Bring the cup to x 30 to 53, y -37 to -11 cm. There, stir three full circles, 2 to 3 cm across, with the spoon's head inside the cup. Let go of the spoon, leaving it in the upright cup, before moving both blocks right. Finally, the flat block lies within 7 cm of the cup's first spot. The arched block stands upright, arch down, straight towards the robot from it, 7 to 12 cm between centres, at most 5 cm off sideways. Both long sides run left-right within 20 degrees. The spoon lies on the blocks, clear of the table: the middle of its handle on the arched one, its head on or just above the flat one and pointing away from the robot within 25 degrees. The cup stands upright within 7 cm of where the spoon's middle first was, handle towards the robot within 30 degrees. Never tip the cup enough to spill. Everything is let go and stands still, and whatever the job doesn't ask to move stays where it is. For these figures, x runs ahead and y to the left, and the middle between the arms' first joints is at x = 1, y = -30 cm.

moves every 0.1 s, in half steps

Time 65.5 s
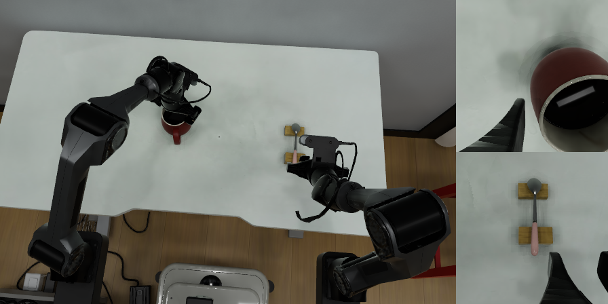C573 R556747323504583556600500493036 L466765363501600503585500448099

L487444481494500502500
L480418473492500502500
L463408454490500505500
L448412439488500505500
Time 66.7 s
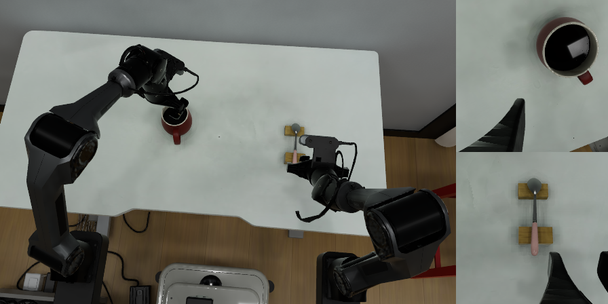C573 R556747323504583556600500493036 L459740356501600504585501448099

L487516483490498503500
L491514486492498502500
L496510492
L498506496
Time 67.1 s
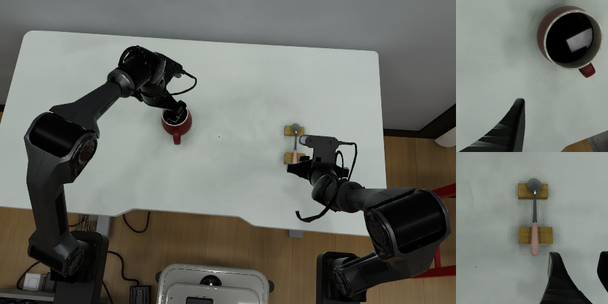C573 R556747323504583556600500493036 L458741354500600501586500448099

L500504498
hold
hold
hold
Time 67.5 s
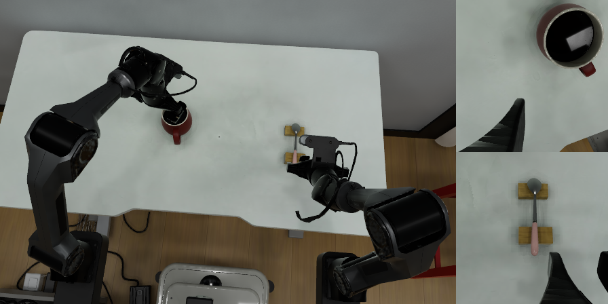C573 R556747323504583556600500493036 L458742354500600500586500448099

hold
hold
hold
hold
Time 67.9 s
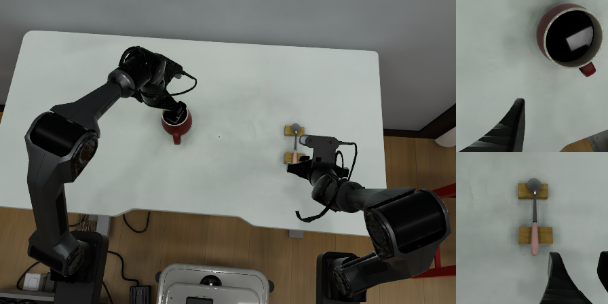C573 R556747323504583556600500493036 L458742354500600500586500448099

hold
hold
hold
hold
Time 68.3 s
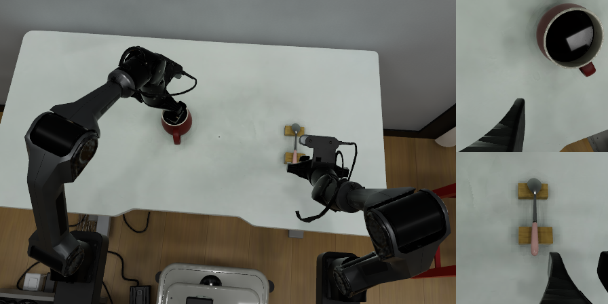C573 R556747323504583556600500493036 L458742354500600500586500448099

done
